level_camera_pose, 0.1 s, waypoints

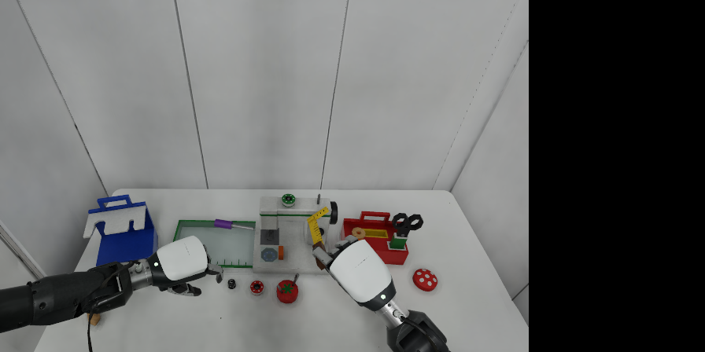R 115 598 395, -53 67 52, -63 -72 29, 15, tips -57 135 171, -53 173 165, -41 122 106, -58 127 97, -85 124 93. L -138 703 392, 26 96 13, 87 -29 40, 41, tips -5 122 187, -5 183 181, 5 124 115, 24 130 113, 45 130 116. Camera 828, -1 67 74, 100 1 0
R529649349447567552437428529015t500500500i500500500m500500500r500500500l500500500 L465676348526596513587471540041t500500500i500500500m500500500r500500500l500500500

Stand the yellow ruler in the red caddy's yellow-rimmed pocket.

R539641353451568555437429531000 L452679348512597519588481543049t500501500i500499500
